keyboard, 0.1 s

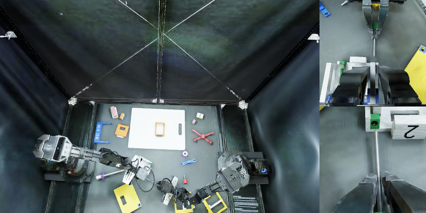R 13 1230 77, -78 50 38, 44 0 90, 4. L -75 1180 122, 48 85 -21, -41 1 -91, 9. Camera 1254, 2 91 42, 100 -3 0

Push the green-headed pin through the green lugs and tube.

R> a1 x4 L> a1 f2 x9
